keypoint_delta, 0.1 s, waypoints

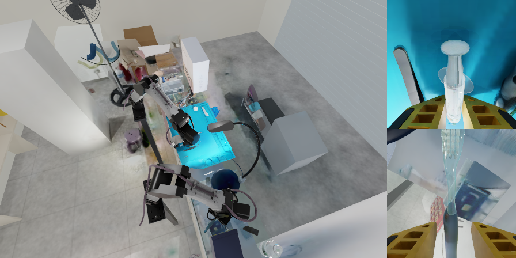R 117 913 114, 2 100 -2, 76 -3 -65, 33. L -26 910 503, 21 97 9, -33 -2 94, 13. Camera 930, 0 84 55, 100 0 0

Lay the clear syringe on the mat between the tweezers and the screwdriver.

R500512501487498506493501499 L499513500499500492490500517
